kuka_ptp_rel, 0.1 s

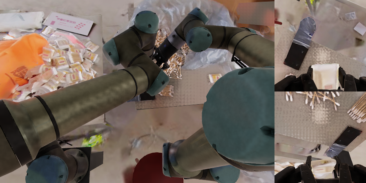R joints 82 -78 112 -100 -58 -130, 444 -82 120, -28 58 -77, -90 -43 0, 47. L joints 37 -77 107 -120 -91 13, 428 -45 118, 0 0 -100, 90 43 0, 51. Camera 79 5 762, 35 -3 -94, -4 -100 2

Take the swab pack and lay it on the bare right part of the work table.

R: PTP_REL {A1 0.02, A2 -0.07, A3 0.00, A4 0.03, A5 -0.02, A6 0.04}
R: GRIP(6.7)
L: GRIP(11.3)
